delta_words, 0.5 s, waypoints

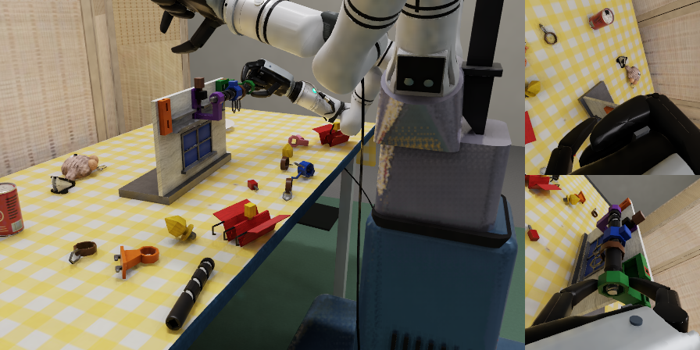R -34 200 1147, -59 25 -77, -61 -75 23, 32, tips -7 74 133, -6 128 141, -14 89 85, -32 88 81, -51 93 79. L -142 54 726, -56 73 39, -47 -66 59, 32, tips 13 68 134, 15 123 141, 20 86 84, 37 87 77, 55 94 72. Camera 391, 0 35 93, 100 0 0

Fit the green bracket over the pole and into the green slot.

R right 1 up 1 near 1 tipnear 1 ccw 1 tipright 1 close 32t500499500i500499500l500500500 L right 0 tipaway 0 open 2t500501500i500500500
